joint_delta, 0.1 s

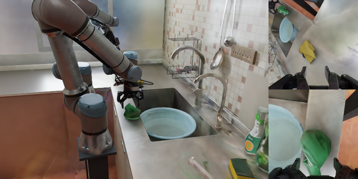R joints 111 -101 145 -134 -89 -69, 234 -41 45, 0 3 -100, -100 -1 0, 88. L joints 143 -76 95 -94 -123 26, 321 680 213, 32 -50 -81, -43 68 -59, 51. Camera -75 -1131 621, 27 88 -38, 96 -29 0

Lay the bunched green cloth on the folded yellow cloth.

R499533516450500498500 L500500500500500500501
